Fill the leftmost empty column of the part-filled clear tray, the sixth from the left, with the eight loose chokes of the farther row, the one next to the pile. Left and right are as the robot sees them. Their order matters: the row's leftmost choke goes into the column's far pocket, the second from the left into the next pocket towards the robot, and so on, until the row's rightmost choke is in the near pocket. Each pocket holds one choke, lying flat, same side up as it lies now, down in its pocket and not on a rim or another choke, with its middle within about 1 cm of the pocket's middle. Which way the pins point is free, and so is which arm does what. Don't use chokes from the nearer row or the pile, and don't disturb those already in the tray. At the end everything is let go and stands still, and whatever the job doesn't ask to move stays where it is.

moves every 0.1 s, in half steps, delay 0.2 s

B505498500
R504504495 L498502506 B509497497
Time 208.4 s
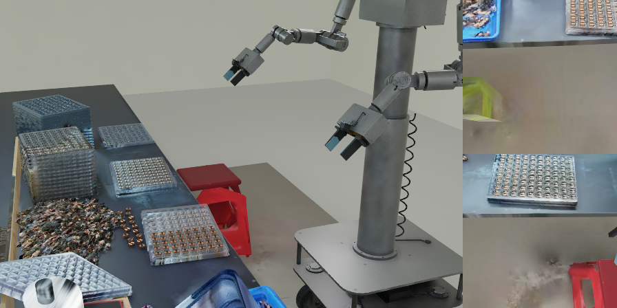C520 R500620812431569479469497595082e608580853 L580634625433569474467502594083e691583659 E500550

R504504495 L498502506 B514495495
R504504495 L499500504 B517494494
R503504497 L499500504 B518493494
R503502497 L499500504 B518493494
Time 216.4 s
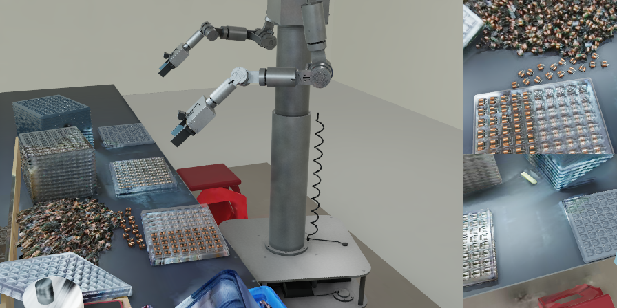C520 R421620857428569496491497600082e536580871 L456634656429569491490502599083e571583663 E500550

B518494494
B518494494
B518493494
B518493494
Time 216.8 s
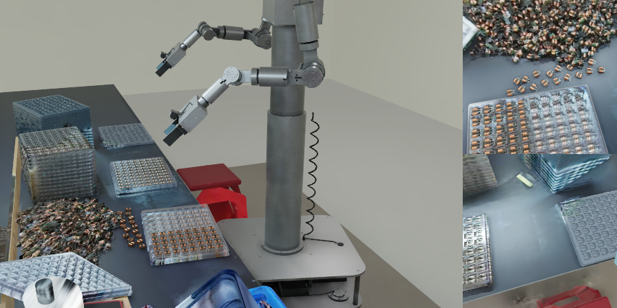C520 R417620860428569497493497600082e532580873 L449634658429569492491502600083e565583664 E500550

B518493494
B518494493
B518494493
B518494494
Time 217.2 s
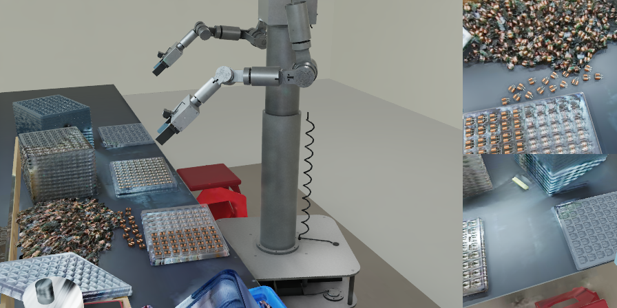C520 R414620863428569497494497600082e528580874 L443634661428569493492502600083e559583665 E500550

B518493494
B518493494
B518493494
B518494494
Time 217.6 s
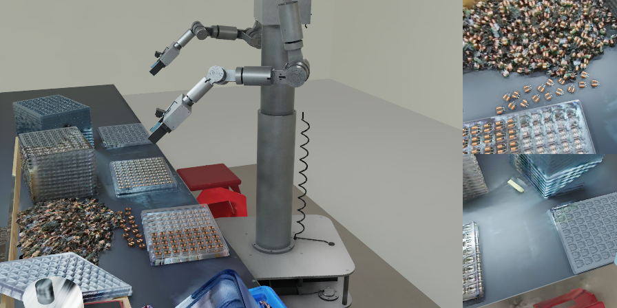C520 R410620866428569498495497600082e525580876 L437634663428569494493502600083e553583666 E500550

B518494494
B518494494
B518494494
B518493494
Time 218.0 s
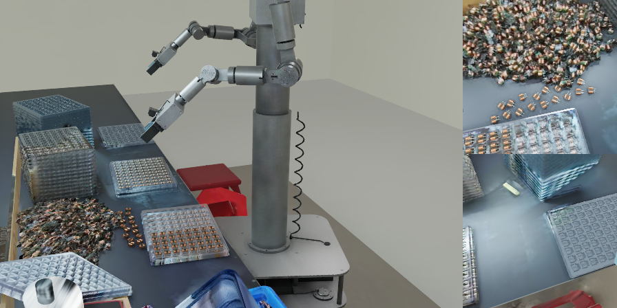C520 R406620868428569499496497600082e521580877 L431634666428569494495502600083e547583667 E500550

B518493494
B518493494
B518494494
B518494494
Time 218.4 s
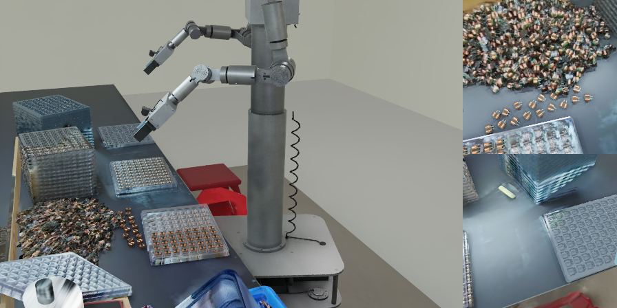C520 R403620871428569500498497600082e518580879 L425634669428569495496502600083e541583669 E500550

B518494494
B518494494
B518494493
B518494493
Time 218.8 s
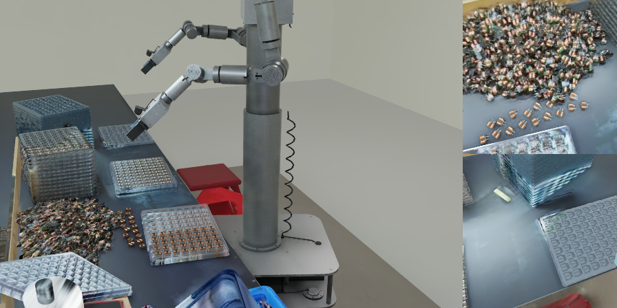C520 R399620874428569501499497600082e515580880 L419634671428569496497502600083e535583670 E500550

B518493494
B518493494
B518493494
B518494494
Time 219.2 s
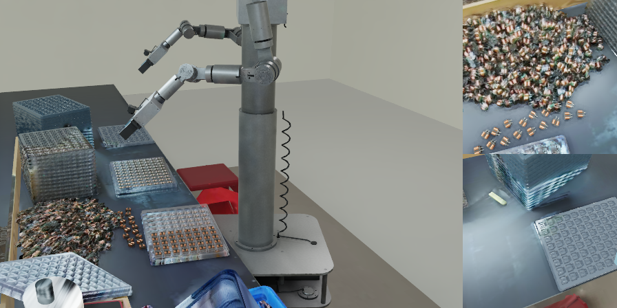C520 R396620878428569502500497600082e511580882 L413634674428569497498502600083e529583671 E500550

B518494494
B518494494
B518494494
B518494494
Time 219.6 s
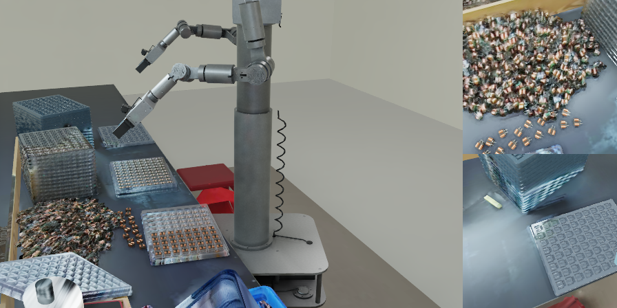C520 R392620881428569503501497600082e508580884 L407634677428569498499502600083e523583673 E500550

B518494494
B518493494
B518493494
B518493494
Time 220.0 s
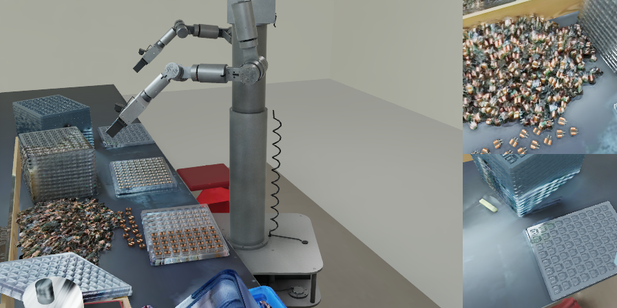C520 R389620884428569504502497600082e504580885 L401634680428569499501502600083e517583674 E500550

B518494494
B518494493
B518494494
B518494494
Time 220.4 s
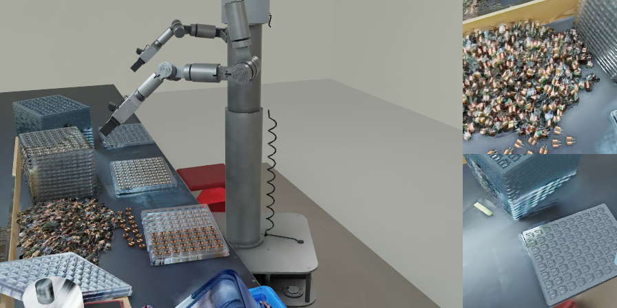C520 R386620887428569504504497600082e501580887 L395634683428569500502502600083e511583676 E500550

B518494494
B518494494
B518493494
B513495495
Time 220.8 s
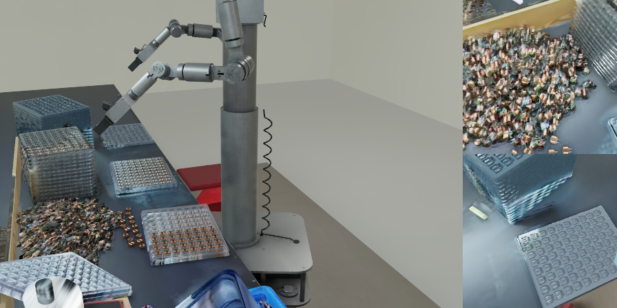C520 R382620890428569505505497600082e498580889 L389634686428569501503502600083e505583678 E500550

B508497497
hold
hold
hold
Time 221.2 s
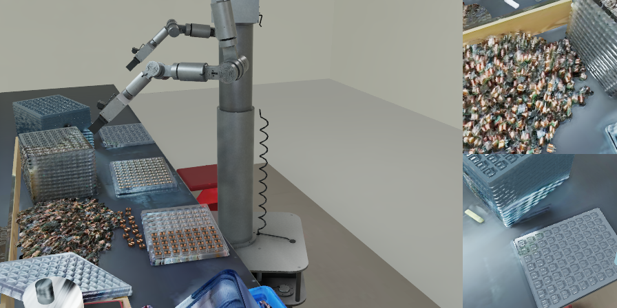C520 R380620893428569506506497600082e495580890 L385634689428569501504502600083e501583679 E500550

L514512493502498496500e508500496
L549538472504490488500e527498481
L594568446507480478500e550494462
L631584430507472470500e566488447
L655588419505468468500e573480441
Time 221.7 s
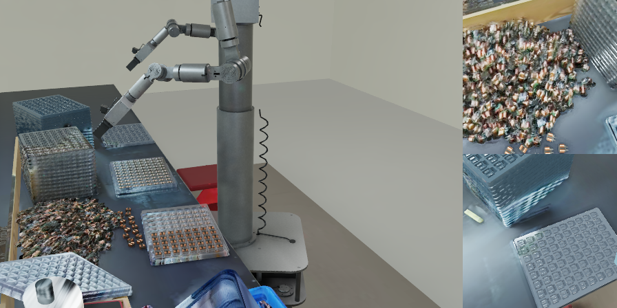C520 R380620893428569506506497600082e495580890 L389637687431572500501501600083e503583677 E500550

L657576421505470470500e573474441
L647560427503472472500e562472445
L620540441501476476500e548474458
L571522465499486486500e527484475
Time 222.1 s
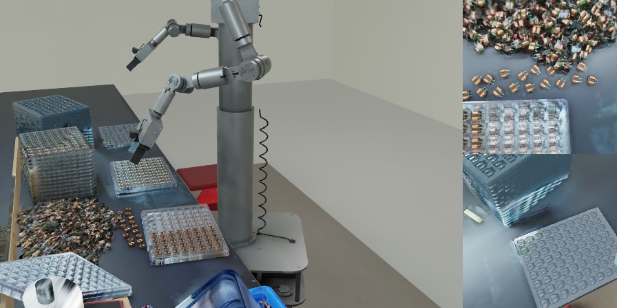C520 R380620893428569506506497600082e495580890 L423656668452587489475498597083e519579665 E500550

L527508487500494496500e510494490
L506502498
hold
hold
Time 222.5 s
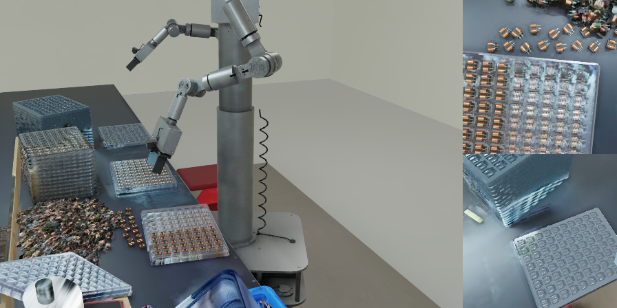C520 R380620893428569506506497600082e495580890 L437661662462591485466501594083e525575659 E500550

hold
L496508494502496496460
L491518486504492492460
L487520485504490492464
L487520485504490494482
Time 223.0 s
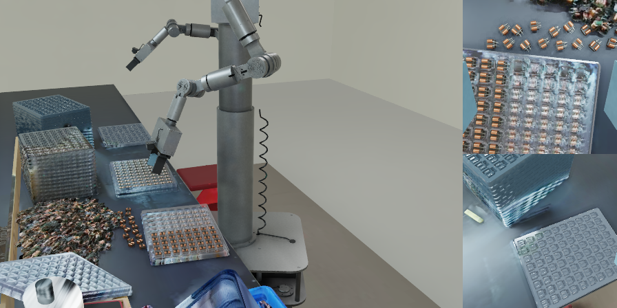C520 R380620893428569506506497600082e495580890 L437662661464592486464500593058e523576659 E500550

L487520487504490494492
L492514488502494494500
L490512490504494494500
L491520486506490492500
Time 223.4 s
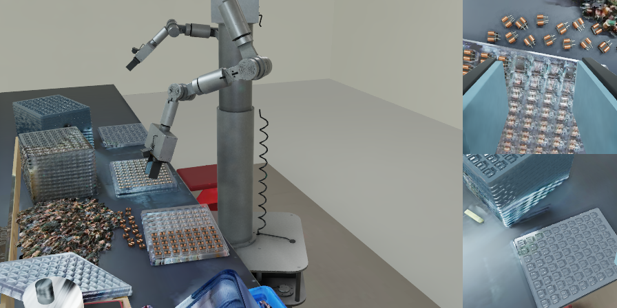C520 R380620893428569506506497600082e495580890 L435667658470595486457500590033e516577658 E500550

L487520485504490494500
L487520485504490494500
L487520487504490492500
L492512490504494494500
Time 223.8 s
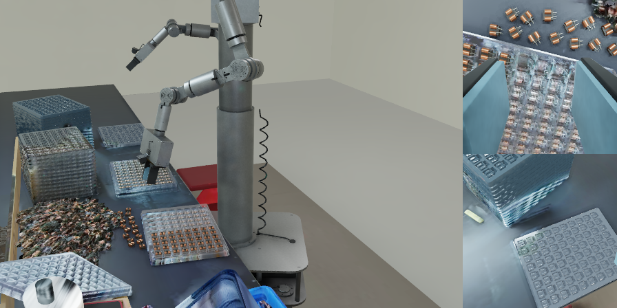C520 R380620893428569506506497600082e495580890 L434671656477597488451500587033e510577657 E500550

L490512488504494496500
L489518484504492494500
L487520487504490492500
L487520485504490492500
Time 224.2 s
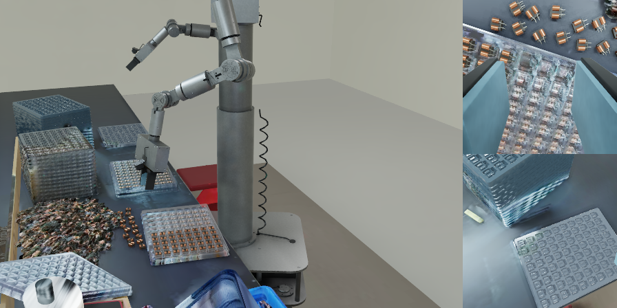C520 R380620893428569506506497600082e495580890 L432675653483598490445499584032e503577657 E500550

L487520485504490492500
L492514490504494494500
L490514490504494496500
L489518486504490494500
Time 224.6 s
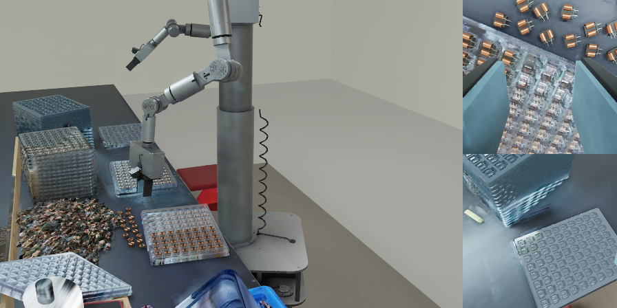C520 R380620893428569506506497600082e495580890 L430679650490599492439501580032e494577657 E500550

L489520484504490492500
L487520487504490492500
L487518487504490492500
L490512490504494496500
